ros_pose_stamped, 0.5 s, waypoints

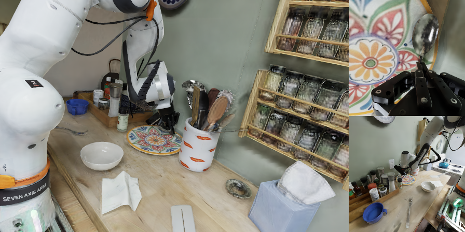R 624 119 33, 34 -17 -93, 94 4 34, 5. Camera -84 -513 495, 69 62 -37, 71 -68 17
pose: {position: {x: 0.6237, y: 0.1188, z: 0.0325}, orientation: {x: 0.691, y: 0.697, z: 0.059, w: 0.184}}
gripper: {position: 0.0051}

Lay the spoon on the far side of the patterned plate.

pose: {position: {x: 0.6230, y: 0.1173, z: 0.0355}, orientation: {x: 0.691, y: 0.696, z: 0.059, w: 0.185}}
gripper: {position: 0.0002}
